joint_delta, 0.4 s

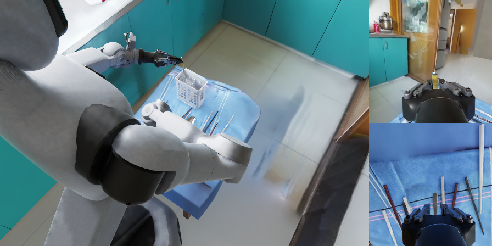R joints -20 73 -65 84 -70 2 -71, 387 10 49, 34 -1 -94, 3 100 0, 26. L joints 40 -57 -3 -60 -36 -6 44, 625 142 255, 60 -77 -20, -77 -63 12, 14. Camera -116 -389 1136, 45 31 -84, 57 -82 0

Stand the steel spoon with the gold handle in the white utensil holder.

R490509494472493497520499 L485468511582516448518486
